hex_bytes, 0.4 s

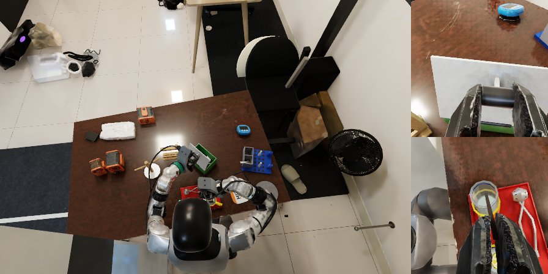R -30 963 212, -76 64 -10, 2 19 98, 3. L -62 982 402, 62 41 67, 73 0 -68, 28. Camera 1135, -1 89 46, 100 1 0

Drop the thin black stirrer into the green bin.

80C7F47FA80280E803FFF800800800800800800B97
